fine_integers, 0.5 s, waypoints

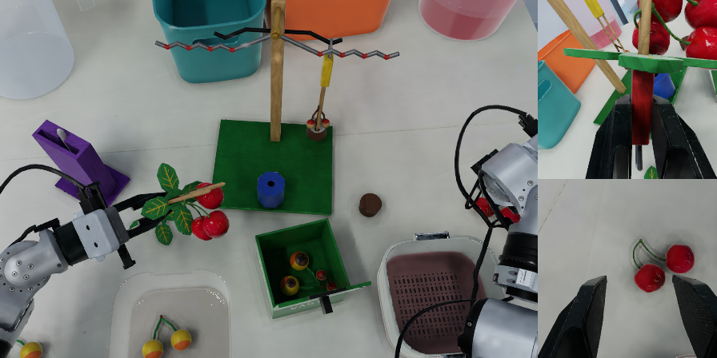R 346 -380 87, 35 -39 -85, -85 -52 -11, 47. L 335 75 138, 43 -89 -13, -81 -32 -49, 12. Camera 80 -32 682, 45 -4 -89, -9 -100 0
34633,-37975,8724,24874,-14410,7718,4652,33543,7463,13835,14355,-15413,17625,1167

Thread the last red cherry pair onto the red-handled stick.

34701,-38613,7141,24174,-14881,7318,4684,33541,7502,13834,14395,-15417,17610,0
